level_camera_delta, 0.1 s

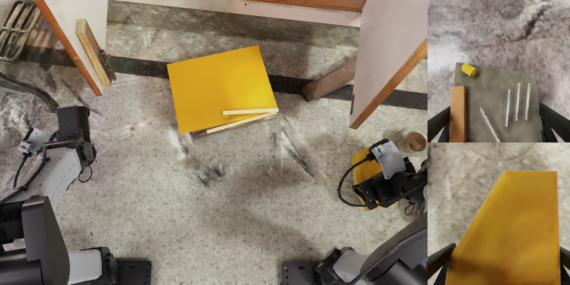R 377 820 224, -21 90 37, 88 1 47, 89. L -386 821 272, -60 78 17, 30 2 95, 84. Camera 872, 0 93 36, 100 1 0

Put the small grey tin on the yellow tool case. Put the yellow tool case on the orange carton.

R501499500500500500495 L497498500500499502494
